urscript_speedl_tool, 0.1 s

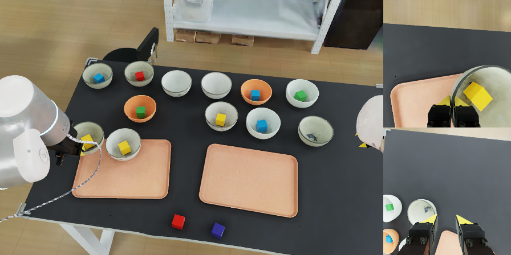R 486 762 501, -3 97 25, 13 26 -96, 25. L -343 854 513, 3 97 24, 13 -24 96, 7. Camera 940, 0 82 58, 100 0 0

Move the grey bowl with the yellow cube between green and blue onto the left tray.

speedl(in_tool([0.000, 0.000, 0.000, 0.00, 0.00, 0.00]), a=5) # right
rq_move(180) # right
speedl(in_tool([0.004, -0.014, 0.077, 0.00, 0.00, 0.00]), a=5) # left
rq_move(255) # left
